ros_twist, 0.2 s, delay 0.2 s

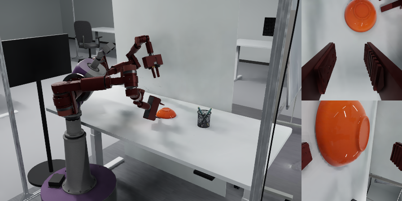R 485 160 60, 46 75 -47, 25 40 88, 92. L 436 376 263, 27 -25 -93, -66 -75 1, 31. Camera 602 -1715 827, -9 93 -34, 99 10 0

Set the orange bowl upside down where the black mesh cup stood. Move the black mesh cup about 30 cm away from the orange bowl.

right_twist: {linear: {x: -0.060, y: -0.092, z: 0.167}, angular: {x: 0.00, y: 0.00, z: 0.00}}
right_gripper: {position: 0.092}
left_twist: {linear: {x: 0.000, y: 0.000, z: 0.000}, angular: {x: 0.00, y: 0.00, z: 0.00}}
left_gripper: {position: 0.031}
